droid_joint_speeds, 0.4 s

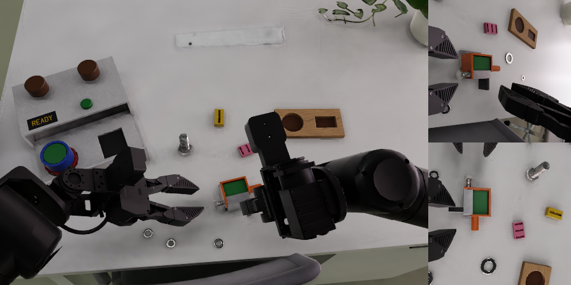R joints -52 -43 64 -125 -137 30 -89, 365 -72 96, 28 8 -96, 22 -97 -2, 34. L joints -20 53 -33 -120 25 38 -47, 386 59 77, 13 -76 -64, -99 -17 0, 37. Camera 147 37 767, 47 -4 -88, -8 -100 0

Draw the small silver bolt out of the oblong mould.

[-0.24, 0.10, 0.25, 0.10, -0.14, -0.21, -0.02, 0.69, 0.00, 0.00, 0.00, 0.00, 0.00, 0.00, 0.00, 0.67]
